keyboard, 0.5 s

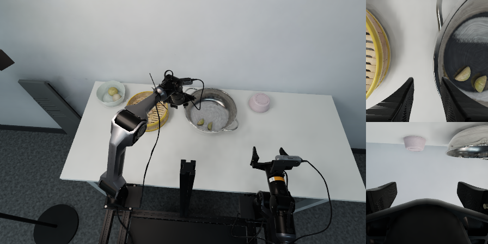R 352 794 346, 6 25 97, -100 4 5, 99. L 0 858 610, 13 97 21, 99 -14 1, 32. Camera 981, 1 86 52, 100 -1 0

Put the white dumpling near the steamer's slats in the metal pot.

L> a100 f5 w32 k5 q40 l6 x1
